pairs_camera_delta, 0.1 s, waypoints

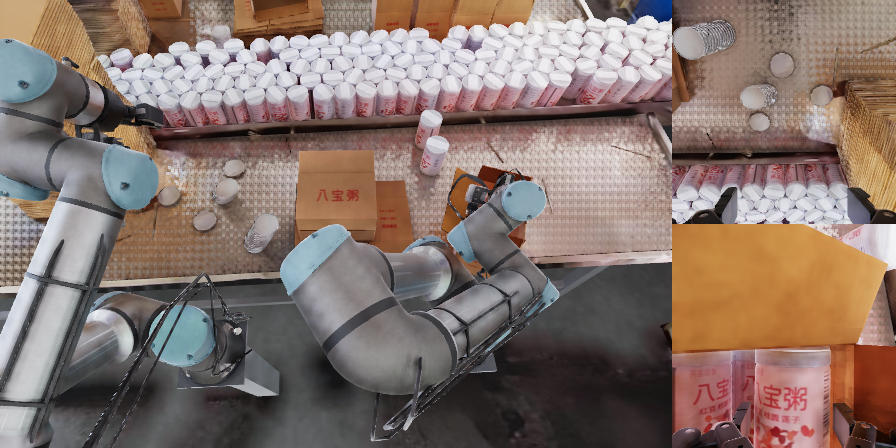R 416 -56 1039, 21 -4 98, 26 -96 -9, 71. L -400 -197 788, -2 -3 100, -100 5 -2, 88. Camera 1020, -2 -47 -88

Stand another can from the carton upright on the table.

R: position x=+0 y=+0 z=+3 rotation rx=+0.1 ry=+0.5 rz=-0.1 grip=-40 | L: grip=+1
